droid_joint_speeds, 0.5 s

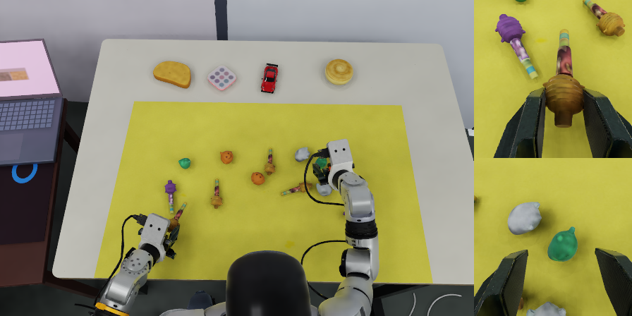R joints -47 -33 -5 5 21 77 12, 401 -199 59, 71 15 -69, 20 -98 -1, 55. L joints 19 62 14 -37 -58 36 -4, 246 196 49, 74 -34 -58, -41 -91 1, 25. Camera -10 42 972, 43 -1 -90, -2 -100 0

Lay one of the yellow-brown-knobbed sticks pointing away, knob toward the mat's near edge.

[0.00, 0.00, 0.00, 0.00, 0.00, 0.00, 0.00, 0.32, -0.48, -0.52, -0.53, -0.26, -0.25, 0.33, 1.28, 1.00]
